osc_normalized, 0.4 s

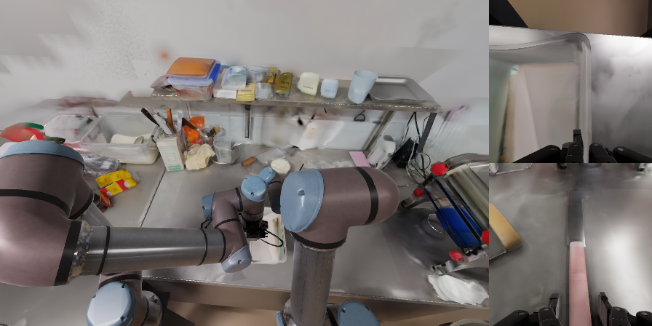R 476 -305 19, 0 -69 -72, -100 0 0, 46. L 282 -38 109, -1 0 -100, -5 100 0, 4. Camera -61 -24 897, 67 3 -74, 6 -100 1

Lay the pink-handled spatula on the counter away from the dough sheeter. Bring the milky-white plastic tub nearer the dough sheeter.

[0.001, 0.000, 0.002, 0.000, 0.000, 0.000, -0.05, 0.001, -0.052, -0.174, -0.002, 0.002, -0.005, 0.08]
